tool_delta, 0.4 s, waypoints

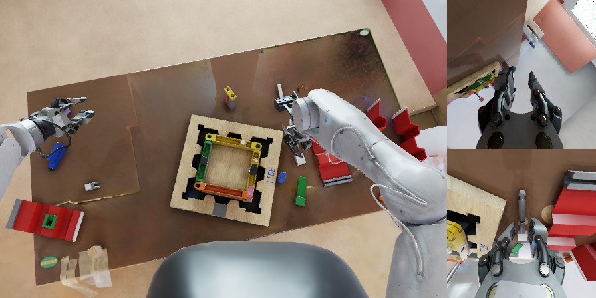R 227 982 307, 0 100 -1, 96 0 26, 28. L -381 833 368, 55 50 66, -26 -65 71, 26. Camera 1005, 0 96 28, 100 0 0

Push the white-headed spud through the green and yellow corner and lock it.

R499500512500502500501 L500499500500500500501
